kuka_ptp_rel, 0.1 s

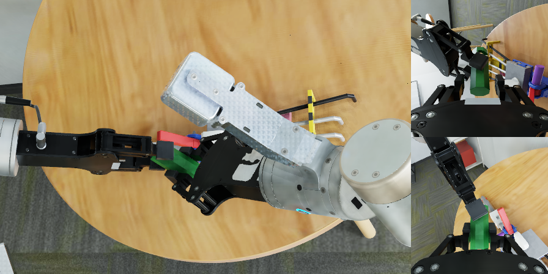R joints 69 42 -94 -85 70 11 27, 451 3 142, 18 84 -51, 91 -34 -24, 22. L joints -77 42 106 -76 36 -42 9, 458 36 153, 9 -86 -51, -4 51 -86, 37. Camera 309 -208 715, 28 31 -91, 10 -95 -29

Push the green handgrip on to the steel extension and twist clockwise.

R: GRIP(0.0)
L: PTP_REL {A1 0.18, A2 -0.45, A3 0.00, A4 0.33, A5 -0.02, A6 0.13, A7 0.01}
L: GRIP(37.8)
